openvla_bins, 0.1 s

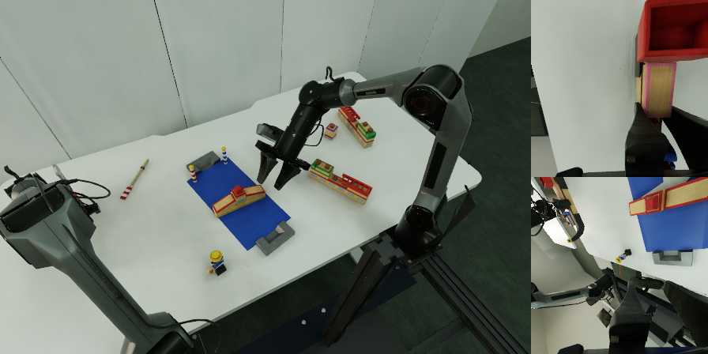R 12 10 785, -47 86 18, 75 28 60, 50. L -502 142 851, -7 51 86, 89 -36 29, 31. Camera 804, 0 -63 -78

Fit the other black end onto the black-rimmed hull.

128 128 128 128 128 128 130 128 129 129 128 128 128 0
